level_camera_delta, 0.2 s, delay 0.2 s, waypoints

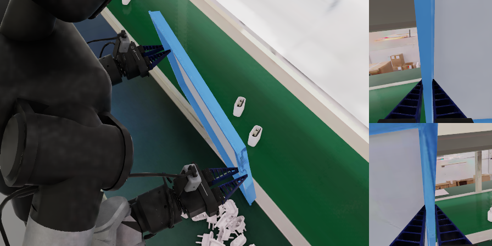R 126 727 488, 90 -19 39, 41 12 -90, 18. L -54 738 939, 90 -18 39, 41 13 -90, 18. Camera 955, 0 75 66, 100 0 0

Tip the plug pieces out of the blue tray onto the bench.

R510490520496498507482 L505500520495498506482
